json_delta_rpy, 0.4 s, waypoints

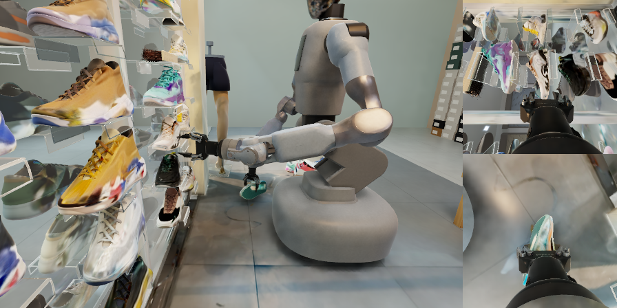R 279 -391 82, 5 -1 -100, 84 -54 5, 80. L 600 272 588, 93 -37 -3, -2 2 -100, 60. Camera 391 1147 831, 1 -95 -30, -100 -2 0

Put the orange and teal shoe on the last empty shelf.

{"right": {"position": {"x": 49.7, "y": 24.2, "z": 88.7}, "rotation": {"roll": -1.6, "pitch": -10.8, "yaw": 3.0}, "grip": 0.38}, "left": {"position": {"x": -74.1, "y": -36.3, "z": 23.2}, "rotation": {"roll": 3.5, "pitch": 0.0, "yaw": -1.2}}}
